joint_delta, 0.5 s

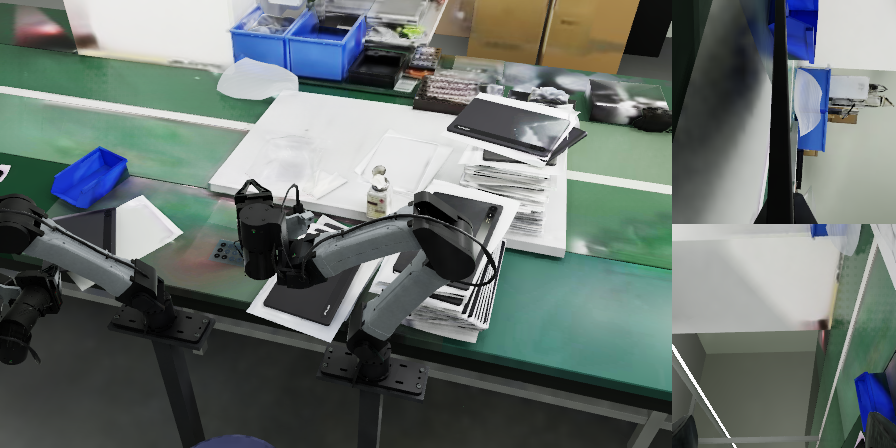R joints 99 59 31 29 73 89, 120 44 279, 90 44 0, 0 1 -100, 67. L joints 117 132 61 -84 75 64, 40 503 46, 97 23 -11, 10 6 99, 5. Camera -739 -362 1007, 74 21 -64, 27 -96 0

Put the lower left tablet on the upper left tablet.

R504517505491512512501 L391140379480622226495
